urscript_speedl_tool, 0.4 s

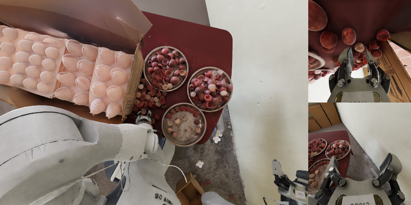R 501 407 -237, 28 29 91, 95 2 -30, 126. L -62 667 -88, -9 94 33, -97 -16 18, 36. Camera 704, 0 100 -4, 100 0 0

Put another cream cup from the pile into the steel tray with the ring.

speedl(in_tool([0.000, 0.000, 0.000, 0.00, 0.00, 0.00]), a=5) # right
rq_move(0) # right
speedl(in_tool([0.000, 0.000, 0.018, 0.00, 0.00, 0.00]), a=5) # left
rq_move(182) # left
